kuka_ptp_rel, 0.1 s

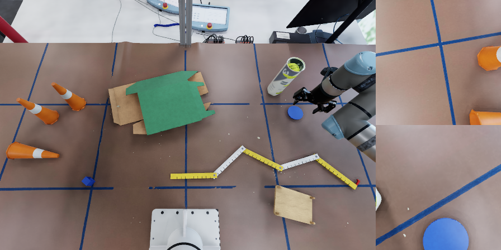R joints 61 -81 90 -74 126 70, 537 -552 71, 0 0 -100, -52 -86 0, 88. L joints -90 -82 -100 -93 -136 6, 454 814 227, 5 1 -100, -19 -98 -2, 88. Camera 188 -8 796, 35 -1 -94, -2 -100 1

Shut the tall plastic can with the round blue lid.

R: PTP_REL {A1 0.00, A2 0.06, A3 -0.03, A4 -0.01, A5 0.00, A6 0.00}
